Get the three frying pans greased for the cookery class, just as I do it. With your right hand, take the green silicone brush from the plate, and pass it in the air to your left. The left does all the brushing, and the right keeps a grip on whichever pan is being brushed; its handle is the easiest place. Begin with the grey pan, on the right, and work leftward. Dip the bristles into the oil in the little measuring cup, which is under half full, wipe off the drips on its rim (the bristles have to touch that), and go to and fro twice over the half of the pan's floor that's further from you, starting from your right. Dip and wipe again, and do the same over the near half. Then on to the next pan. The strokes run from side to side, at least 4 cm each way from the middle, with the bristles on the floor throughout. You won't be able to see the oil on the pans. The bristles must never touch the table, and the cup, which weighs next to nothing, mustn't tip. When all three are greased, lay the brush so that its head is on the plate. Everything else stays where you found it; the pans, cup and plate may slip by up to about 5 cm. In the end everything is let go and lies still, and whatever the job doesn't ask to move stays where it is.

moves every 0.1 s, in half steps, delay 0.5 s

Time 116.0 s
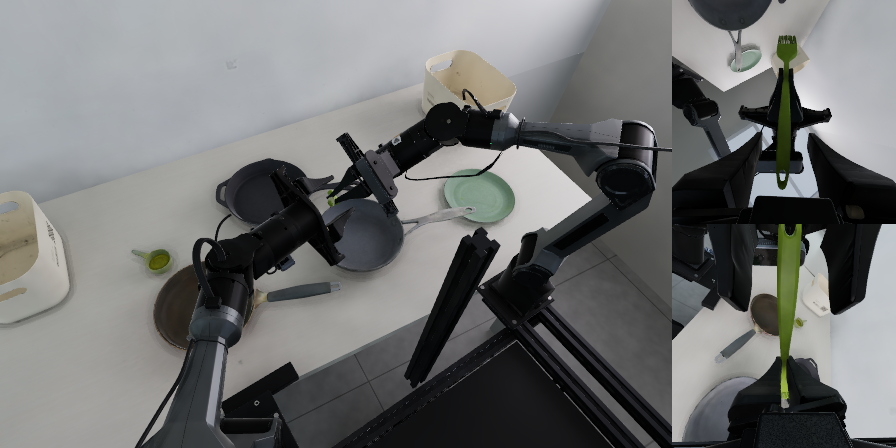C552 R496647378422560483445445562008 L499630368561524576444444562054

R530488516499504496493 L445486434502496506500
R535508538497512487493 L439502439500488516500
R534530558496518480493 L433512450500480524500
R532548568495522476493 L429518464499476530500
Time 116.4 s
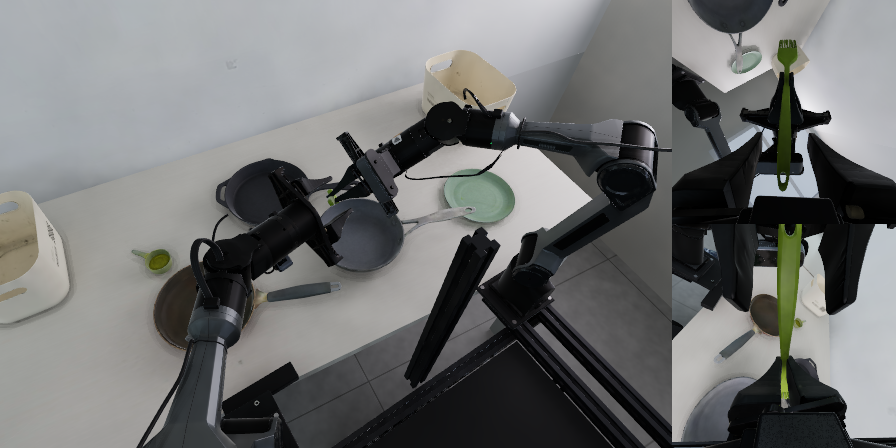C552 R496646378421559484445444562008 L496630367560524576444444561054

R530556572493522474493 L432520474499474530500
R529560570492524472493 L449518481498480523500
R532562570492524472493 L463514485499484517500
R536562569492526472493 L481510490498492510500
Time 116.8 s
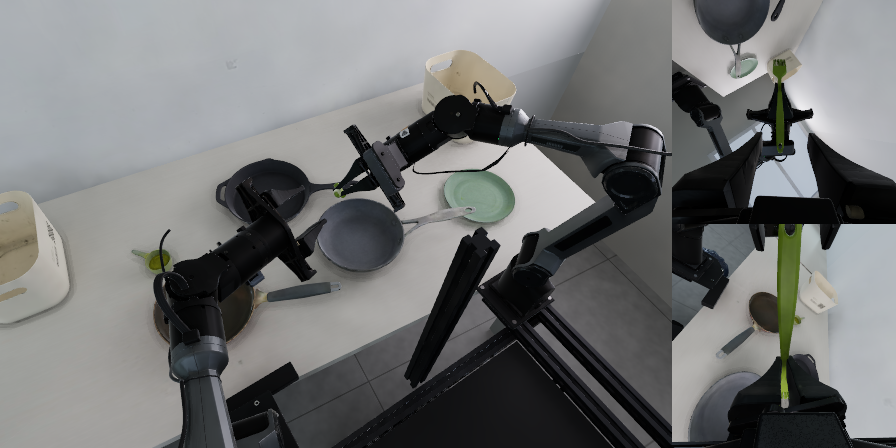C552 R500645383423562487447447566008 L485627358553526581445439557054

R539562570492526472493 L493506492
R543562568491526471493 L499504496
R546560569491526471493 L499502496
R550560568491526471493 L500500494
